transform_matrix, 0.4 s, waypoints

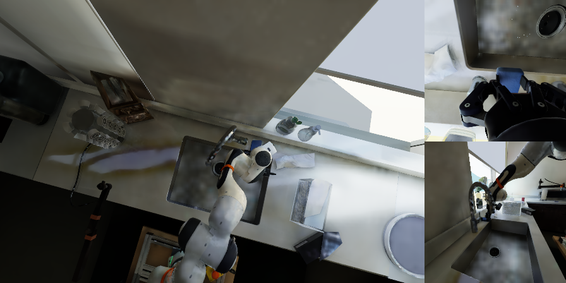R 694 -219 51, 22 -2 -98, -7 100 -3, 51. Camera 449 -28 1356, 19 5 -98, 27 -96 0
matrix: -0.974 -0.065 0.217 0.694 -0.071 0.997 -0.018 -0.219 -0.215 -0.033 -0.976 0.051; gripper: 0.051

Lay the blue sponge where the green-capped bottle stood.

matrix: -0.970 -0.086 0.226 0.711 -0.084 0.996 0.017 -0.220 -0.227 -0.002 -0.974 0.023; gripper: 0.011
